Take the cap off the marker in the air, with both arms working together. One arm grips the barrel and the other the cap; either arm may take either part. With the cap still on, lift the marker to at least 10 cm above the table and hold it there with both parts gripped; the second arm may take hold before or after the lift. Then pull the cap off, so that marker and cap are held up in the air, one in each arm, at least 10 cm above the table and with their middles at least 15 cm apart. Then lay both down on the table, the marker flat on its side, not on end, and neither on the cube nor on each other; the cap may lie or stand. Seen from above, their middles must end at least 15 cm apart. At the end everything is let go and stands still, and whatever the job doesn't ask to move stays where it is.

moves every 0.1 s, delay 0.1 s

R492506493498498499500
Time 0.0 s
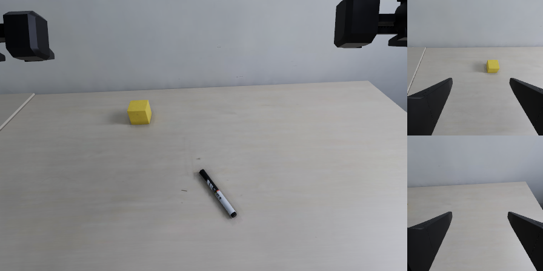C544 R569536346503560580600501496086 L419540338504564577600498496086

R484513487496496499500
R472521477493493498500
R466527471492491498500
R460532467491491497500
R458535466491491497500
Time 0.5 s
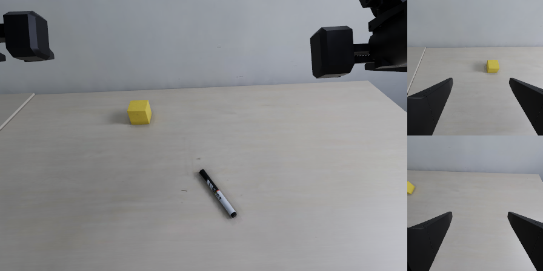C544 R554547334496569572600497509086 L419540338504564577600498496086

R457537465491491497494
R458538466491491498494
R457539468491491498500
R458541469491491497500
R458544472491490497500
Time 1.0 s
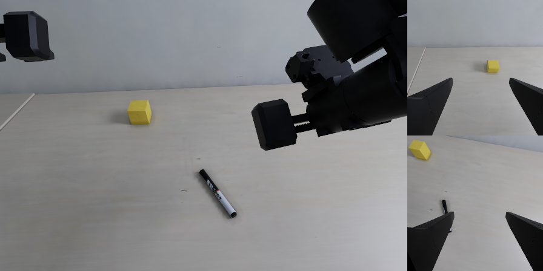C544 R532567317489580559597495525080 L419540338504564577600498496086

R459546474491490497500
R464545480491491498500
R469544485491491498500
R478538493491491497500
R483533498491490497500
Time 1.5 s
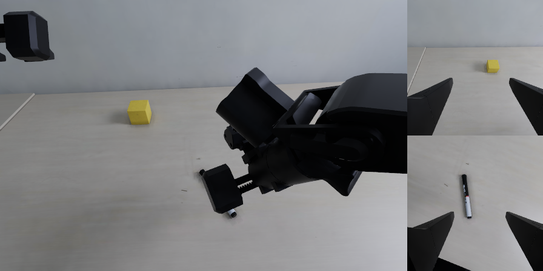C544 R515590307484589543591496541080 L419540338504564577600498496086

R490523502492492498495
R494516502494494499495
R498507501497497499500
R499502501
hold
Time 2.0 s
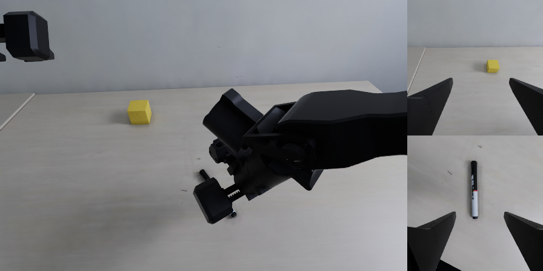C544 R512598307483592534587498549075 L419540338504564577600498496086

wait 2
R497507501500500500491
R495515502500499500491
R494523504500499500488
R493525505500499500495
R493527506500499500487
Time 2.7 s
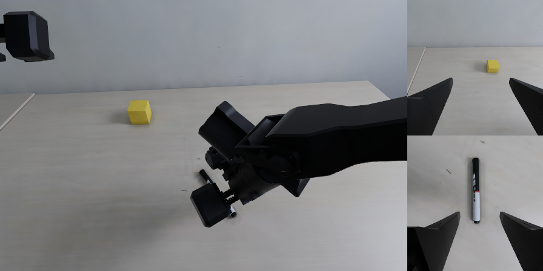C544 R510605309483592534587498549053 L419540338504564577600498496086

R493527506500499500495
R495521505500499500487
R497515505500499500495
R498509503500499501486
R499506502500500500495
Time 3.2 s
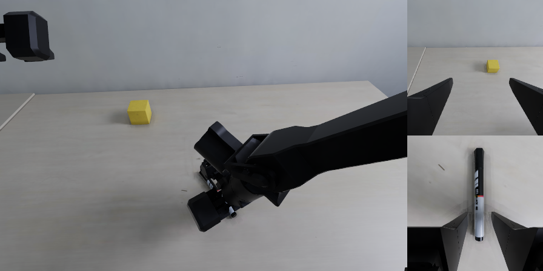C544 R508615311482592534586498550035 L419540338504564577600498496086

R499503501500500500465
R499501500500500500473
R500500500500499500483
R500500500500500500489
R500500500499500500489
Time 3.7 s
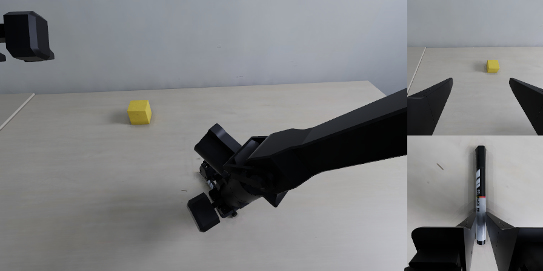C544 R508616311482593534586498551011 L419540338504564577600498496086

R500500500500500500489
hold
hold
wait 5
R500495500500496500490 L507504493501505503496
R500490500501492499490 L514509486503511506500
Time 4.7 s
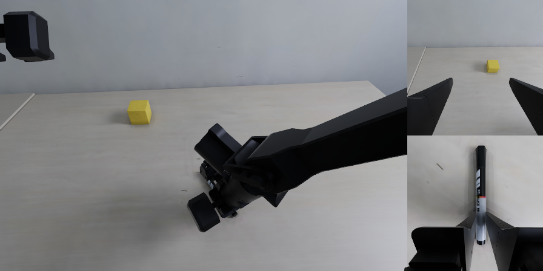C544 R508615311482593534586498552011 L420540338505564577600498495085

R499484500503487499490 L524515477505519510492
R498479500503484499490 L531518472507523512500
R499476501503482499490 L537521467507525513493
R499474501504482499490 L539524465507525513500
R498474500504482499490 L541524465507525513493
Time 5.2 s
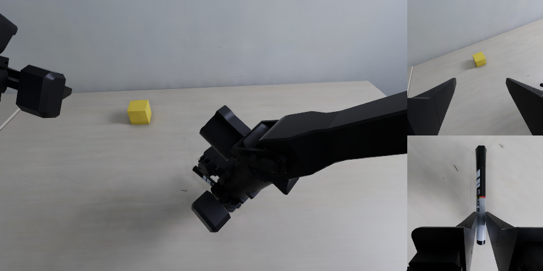C544 R507606311475592531568494573011 L434550323524558578589520458071

R499474500503482498490 L541524466507524513500
R500474501503482498490 L542524467507524513493
R499474501504482499490 L543524469507525513500
R499473501504482499490 L545524472507525513493
R500474500504482499490 L546525473507524513500
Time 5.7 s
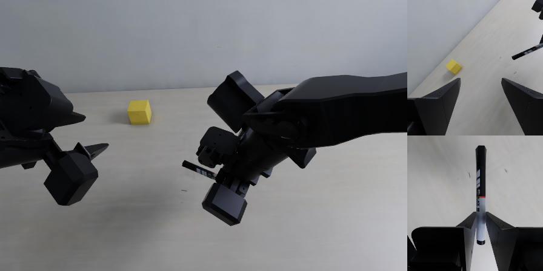C544 R506593310468591527542488590011 L455562308544557569555543429062

R500476500503482498490 L544521479508524512494
R500478500503483498490 L542520484507525513500
R499481500504482499490 L536516492507525513494
R499485500504482499490 L531512497507525513500
R499490500503485499490 L521508500506520510493
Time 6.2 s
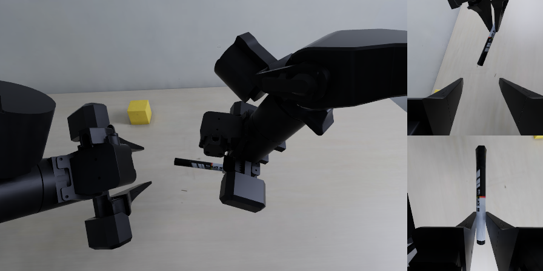C544 R505583309463590521512483598011 L473571302558561554510560421049

R500492500502489499490 L515504501504516508500
R500497500501495499490 L507501501502508504500
L502499501
hold
hold
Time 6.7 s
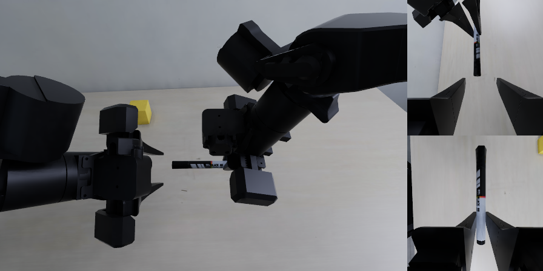C544 R505582309462591518502481598011 L477572303561564548495563423047

hold
L509505508500500500495
L517510515500500500495
L518512516500500499492
L515512513
L509509509500500500492
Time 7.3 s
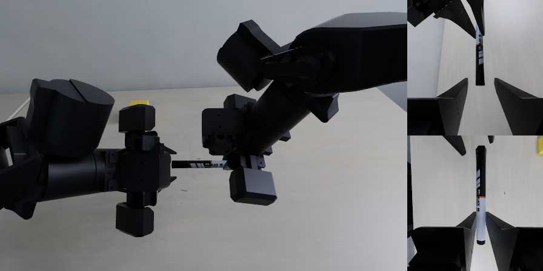C544 R505581309462591519502481598011 L483577309561563548495563423032

L506505506
L503502502500500500465
L501500501500500500472
L500500500500500500483
L500500500500500500488
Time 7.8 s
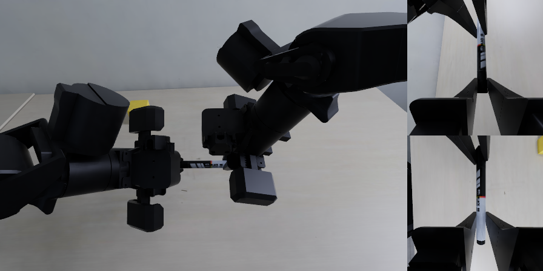C544 R505581309462591518502481598011 L484578310561563548495563423012

L500500500500500500488
L500500500500500500488
L500500500
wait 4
R501500500 L500500500
R503500501 L498500499
R504500500 L495501499
R509500500 L490501500
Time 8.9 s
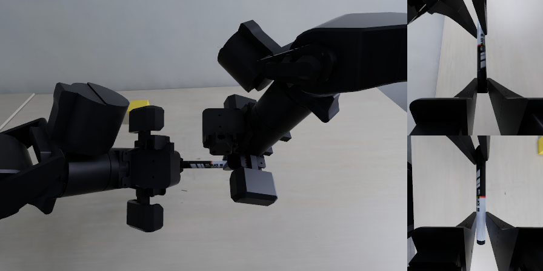C544 R505581308461590518502482598011 L484578310561563548495563423012

R515500500 L485502500
R524502501 L476503500
R528501501 L473501499
R526501499 L474500499
R523500499 L477501499
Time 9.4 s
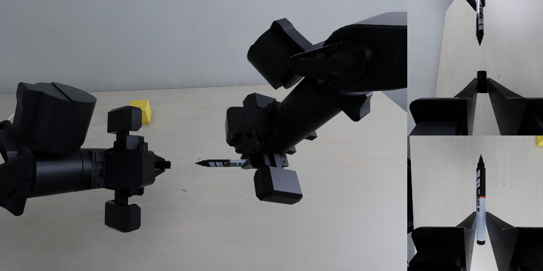C544 R517581309462591519503481598011 L473578310561563548496563422012

R515500499 L484500499
R511501500 L489500500
R507501500 L493501500
R505501499 L495501500
R502500499 L498500499
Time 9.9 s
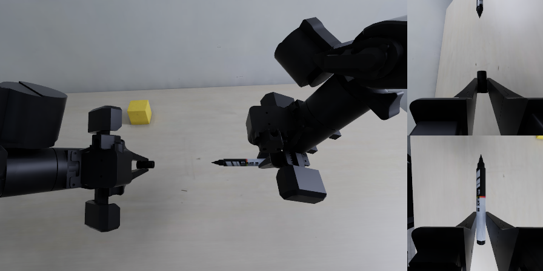C544 R522581309462590519503481598011 L468578310561563548496563422012

hold
hold
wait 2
R500510499498502501490 L499510500495496498490
R501521500497504501490 L498521500489492496490
R503535500495508501490 L497535500482486494490
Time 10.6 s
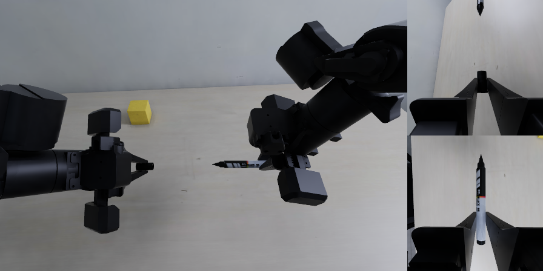C544 R522585309461590518505483598011 L467582310560565547501558418012

R503543500493510501490 L497543499478482493490
R502547499492511501490 L498546499476480493490
R501547499493510501490 L498546499476480493490
R501541499493510501490 L499541499476481492490
R501535499493511501490 L499535499476481492490
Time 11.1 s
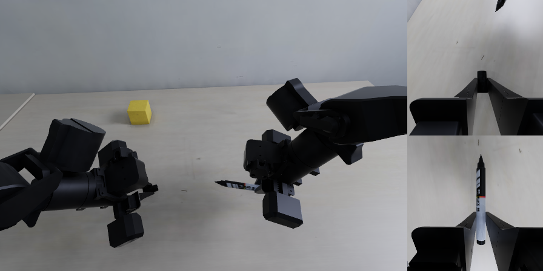C544 R523606308462592514523495597011 L466603307554575538536520409012

R500526500494509501490 L499526500480484494490
R500520500495507501490 L500519500484487495490
R500512500498504500490 L500512500492494497490
R501508499 L500508500497498499490
R501505499 L499504500
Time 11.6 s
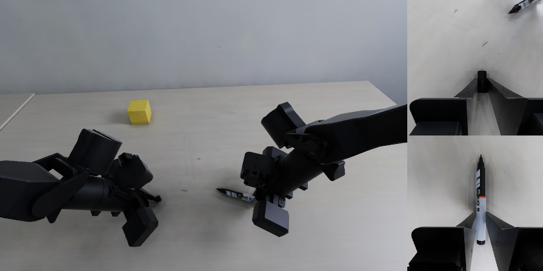C544 R523615308463592512533500594011 L466612306553579530553497415012

R500502499 L499502499
hold
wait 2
R501501499499500500517 L500500500500500500517
R501500500500500500517 L500500500500500500517
R500500500500500500516 L500500500500500500516
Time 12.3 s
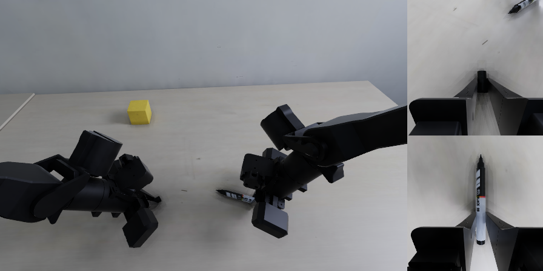C544 R524615308463592512534501594030 L466612306553580530553497415031

hold
hold
hold
hold
R501490500500500500514 L499490500500500500515
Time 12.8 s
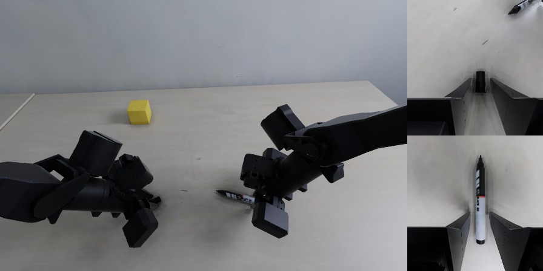C544 R524615308463592512533501594028 L466612306553580530553497415027

R501479500500500500514 L498479499500500500515
R505462499500500500513 L493464496501500500512
R509452496 L488455491
R511455497500500500511 L486459490500500500511
R510463496500499500507 L486467489500500500506
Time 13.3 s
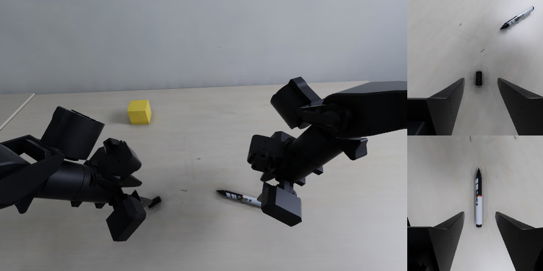C544 R526598308463592512534501594051 L462596304552580530553497415051

R506480498 L491482494
R502493499 L497494498
hold
hold
hold
